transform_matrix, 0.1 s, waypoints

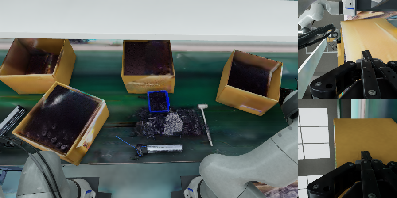R 544 -824 123, 99 -6 -12, -12 0 -99, 0. L 209 563 139, -13 -99 -11, 1 11 -99, 0. Camera -8 -11 942, 50 -4 -87, -2 -100 3
right matrix: -0.058 -0.123 0.991 0.544 -0.998 0.005 -0.058 -0.824 0.002 -0.992 -0.123 0.123; gripper: 0.000
left matrix: -0.992 0.012 -0.127 0.209 0.128 0.106 -0.986 0.563 0.001 -0.994 -0.107 0.139; gripper: 0.000

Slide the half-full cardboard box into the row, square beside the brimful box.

right matrix: -0.013 -0.114 0.993 0.568 -1.000 0.000 -0.014 -0.792 0.002 -0.994 -0.114 0.129
left matrix: -0.992 0.011 -0.127 0.210 0.127 0.105 -0.986 0.563 0.003 -0.994 -0.105 0.139
